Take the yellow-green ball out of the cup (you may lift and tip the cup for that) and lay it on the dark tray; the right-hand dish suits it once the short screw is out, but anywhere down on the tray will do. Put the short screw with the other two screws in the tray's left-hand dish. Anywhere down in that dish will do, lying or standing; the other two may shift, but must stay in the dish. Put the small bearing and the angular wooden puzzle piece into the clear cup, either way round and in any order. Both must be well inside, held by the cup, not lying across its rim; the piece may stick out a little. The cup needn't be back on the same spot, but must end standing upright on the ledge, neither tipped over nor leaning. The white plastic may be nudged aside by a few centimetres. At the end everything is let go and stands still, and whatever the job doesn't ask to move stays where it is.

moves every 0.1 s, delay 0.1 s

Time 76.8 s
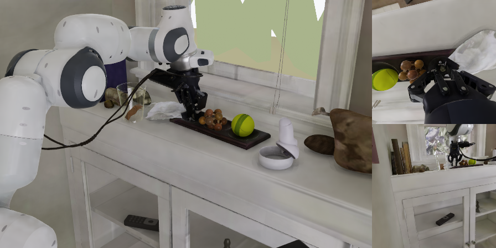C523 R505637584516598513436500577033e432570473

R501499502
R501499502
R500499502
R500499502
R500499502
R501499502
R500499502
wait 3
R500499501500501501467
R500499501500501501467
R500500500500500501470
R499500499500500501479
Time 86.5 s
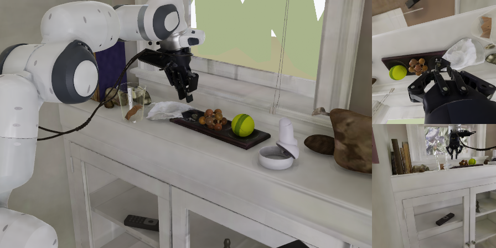C523 R499622582517598512438501579033e429566469

R510510506501497502500
R510510506501497502500
R510510506501497502500
R510510506501497502500
R508508506501497502500
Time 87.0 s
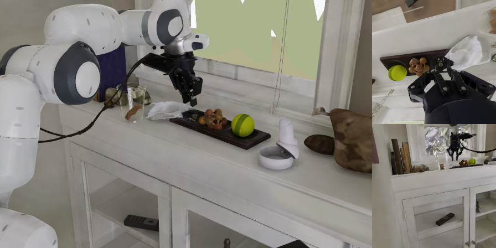C523 R502625581518598512439502579033e430567470

R506506506501497502500
R504504507501497502500
R502503507501497502500
R502502506501498502500
R502501506
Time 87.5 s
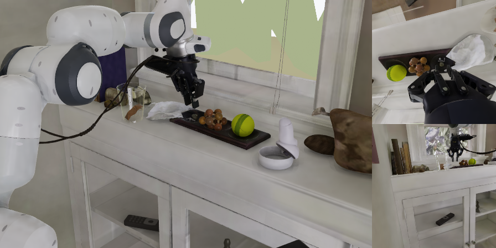C523 R504626582517598512438501579033e430568470

R502501506
R502501506
R502501506
R502501506
R503501505
R503500504
R502500503
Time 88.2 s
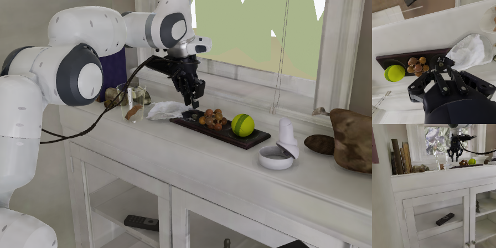C523 R504627582516598513437500578033e431568471

R501499502
R500498502
hold
hold
hold
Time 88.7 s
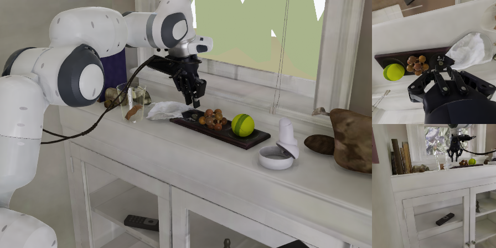C523 R504627583516598514437500578033e431569471

hold
R499501498
R499501498
R499500498
R499500498
R497507498499507500500
R496515498499514500500
R495521498499513500500
R495523498499510500500
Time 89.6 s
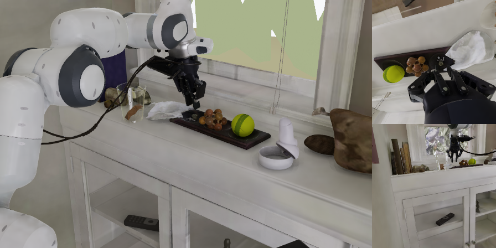C523 R504628584516598513441499581033e431569472

R497518497499506499500
R500514498500505498500
R501510498500504498500
R501507498500503498500
R502506499500503498500
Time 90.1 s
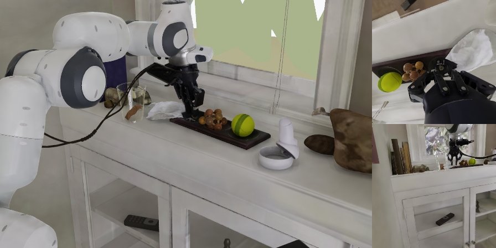C523 R504634584515598511444499583033e432570473

R503506501501503498500
R503505501501503498500
R505506502501503498500
R505506503500503498500
R504504503500503498500
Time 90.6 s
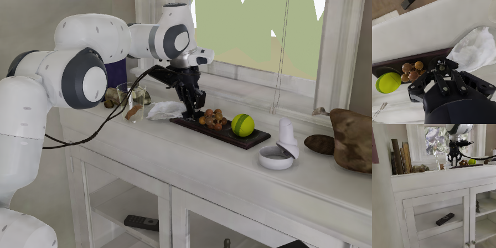C523 R505636584515598511445499583033e432571474

R503502503500503498500
R502500502501503498500
R502499501501503498500
R502499501501503498500
R501500501500503498500
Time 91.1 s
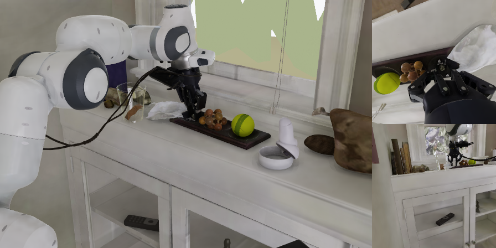C523 R506637585516598511445499583033e433572475

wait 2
R501500500500503499467
R501499500500503499467
R501499500500502498469
R501499500500502498479
R501500500500502499483
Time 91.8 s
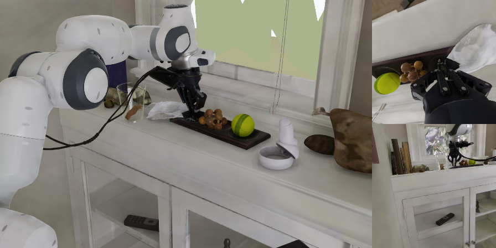C523 R506637585516598511445499584017e433572475

R501500500500502499483
R500500500500502499483
hold
hold
hold
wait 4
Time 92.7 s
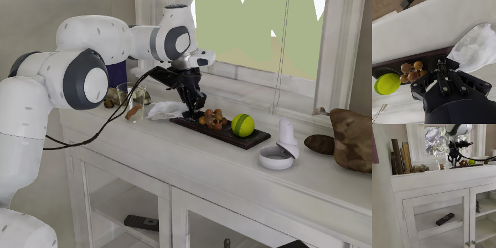C523 R506637585516598511446499584017e433572475

hold
hold
hold
hold
hold
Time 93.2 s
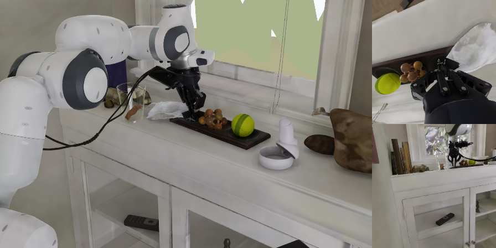C523 R506637585517598511447500585017e432572475

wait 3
R499489499
R498479498
R491465498500498500490
R483454497498496501490
R468448495496494503490
R457446495495492504490
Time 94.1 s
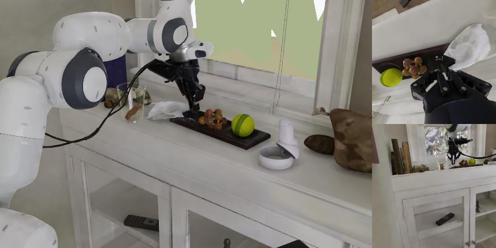C523 R505629586518598512446499584017e432571475

R448448496495489505490
R443451496495487505490
R445459496495488505490
R448466495495488505490
R455474495496490504490
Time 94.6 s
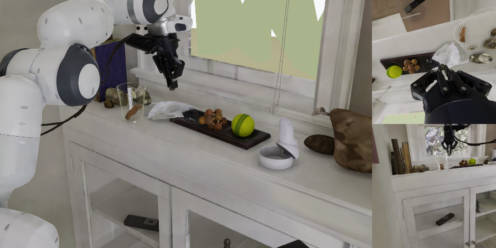C523 R487612588513599511438500579017e428570474

R456482495496491504490
R455488494496492504490
R455491493496492504490
R466492492496494503490
R470495490497496503490
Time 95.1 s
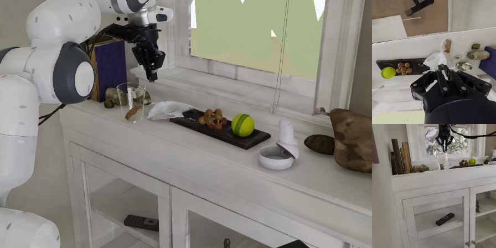C523 R472607590510599510432500573017e424569475

R474497489497497502490
R475499488497498502490
R476500488497499502490
R478500488497499502490
R481499488498499502490
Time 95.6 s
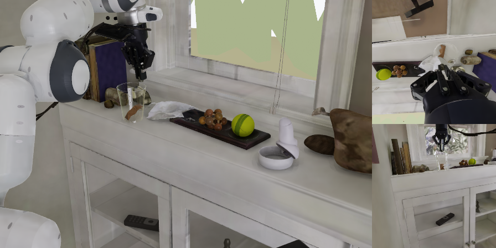C523 R464607591509599509430500571017e422568474

R483499488
R485499489
R485498490
R486498491
R489498492
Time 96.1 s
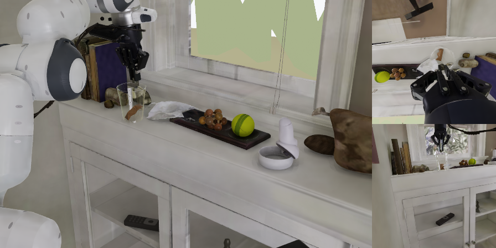C523 R460608590508599508430500571017e421567473

R491498492
R494498492
R495497493
R495497493
R495497494
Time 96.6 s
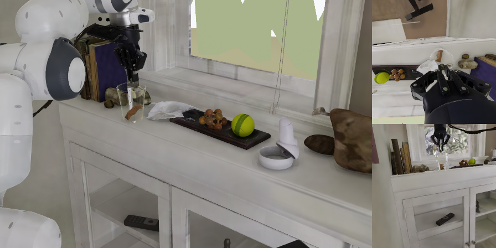C523 R458608590508599508430500571017e420566473

R495497494
R495497494
R495497494
R495497494
R496497494
R497497496
R500499497
hold
R502501500
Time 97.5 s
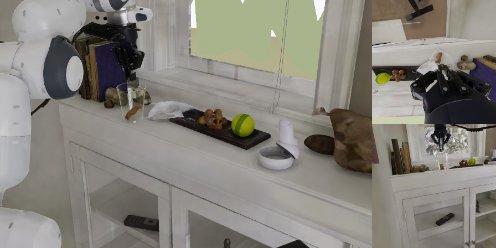C523 R456607588507599508429500571017e419565471

R502501500
hold
hold
hold
hold
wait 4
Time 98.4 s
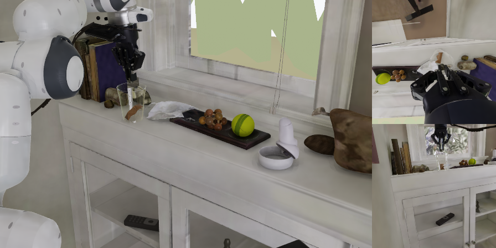C523 R457607588507599508429500571017e420565471

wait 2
R501510501
R502520501
R502528500
R502529499
R501526497
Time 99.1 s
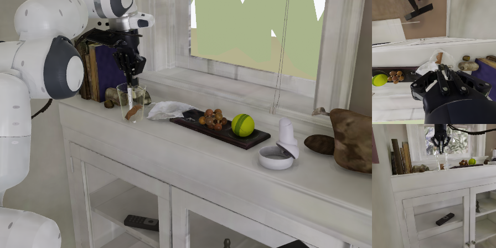C523 R458612589507599508429499571017e420565470

R501518496
R500513496
R500510496
R500509496
R500509497
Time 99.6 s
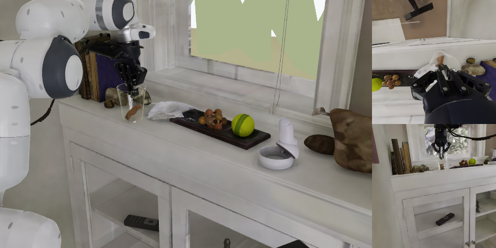C523 R458620589507599508429500571017e419564469

R500509497
R500509498
R500507498
R501504498
hold
